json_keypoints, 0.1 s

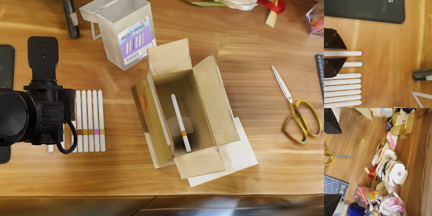R 374 -461 270, 76 27 -59, 35 -93 3, 108. L 459 184 18, 31 0 -95, 0 -100 0, 15. Camera 146 193 863, 34 -26 -90, -10 -96 25
{"right": {"points": [282.8, -493.2, 341.1, 351.5, -401.4, 268.0, 396.8, -520.8, 272.4]}, "left": {"points": [421.8, 183.7, 132.1, 458.8, 166.7, 17.9, 458.8, 201.5, 18.0]}}

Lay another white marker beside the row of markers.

{"left": {"points": [416.1, 175.6, 176.6, 453.0, 153.0, 62.6, 452.8, 196.5, 62.2]}}
